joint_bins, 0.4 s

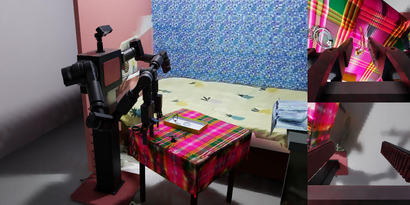R joints -69 60 125 -110 45 141 17, 451 -434 137, 2 0 -100, -1 -100 0, 86. L joints -12 98 2 -57 -102 77 1, 362 -72 61, 1 0 -100, -100 -2 -1, 31. Camera 930 -1681 847, -32 88 -34, 94 34 0

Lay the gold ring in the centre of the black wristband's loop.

128 128 128 128 128 128 128 255 141 113 111 129 145 136 186 95
